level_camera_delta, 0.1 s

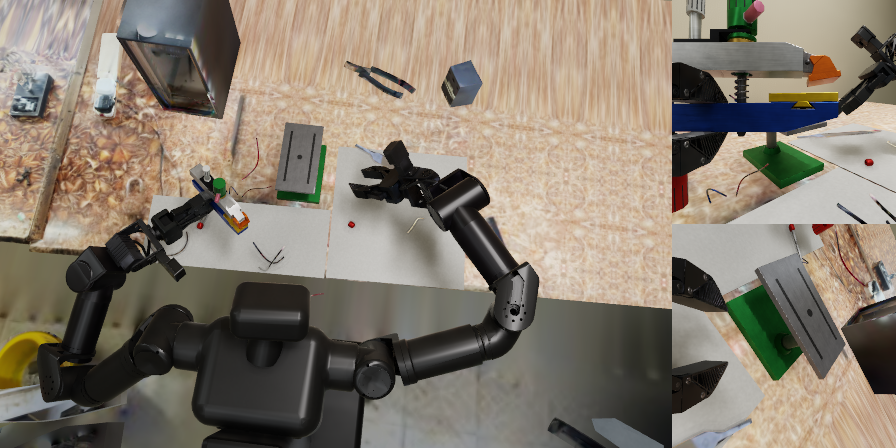R 65 1319 503, -66 67 34, 61 22 76, 51. L -311 1267 435, 75 20 63, -14 98 -15, 26. Camera 1445, 0 96 28, 100 0 0

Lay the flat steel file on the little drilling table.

R514505504502499499501 L506498492497500496474
